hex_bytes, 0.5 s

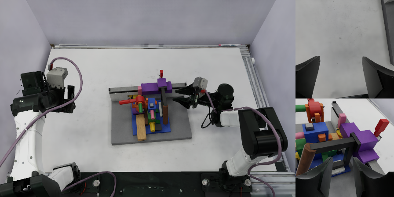R 123 796 497, -96 0 29, 28 -15 95, 35. L -333 753 431, 10 77 63, 99 0 -15, 74. Camera 954, 0 86 52, 100 0 0

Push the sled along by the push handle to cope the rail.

7E47D67E686C82C3939928008008008008008002A9
